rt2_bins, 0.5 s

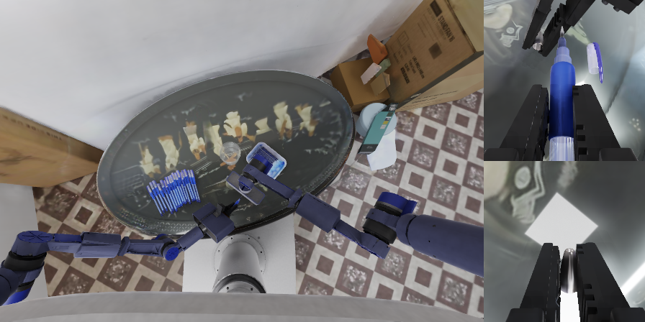R 292 -16 22, -1 -1 -100, -59 -81 1, 6. L 227 31 56, 56 -70 -45, -50 -71 49, 9. Base. Head 0 76. Camera 216 0 932, 22 0 -97, 2 -100 0

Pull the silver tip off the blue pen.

0 128 128 125 128 128 128 255 128 128 128 128 128 128 255 128 128 128 128 128
